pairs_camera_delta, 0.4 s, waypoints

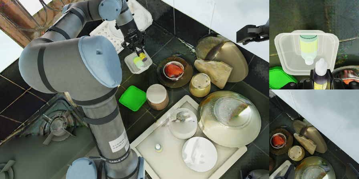R 331 -128 510, 22 -1 97, 97 -1 -22, 88. L 28 -181 969, 40 72 56, 86 -51 4, 24. Camera 887, -21 -41 -89

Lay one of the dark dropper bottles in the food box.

R: position x=+0 y=+0 z=+0 | L: position x=+6 y=+12 z=+26 rotation rx=+0.6 ry=-0.1 rz=+0.5 grip=-24
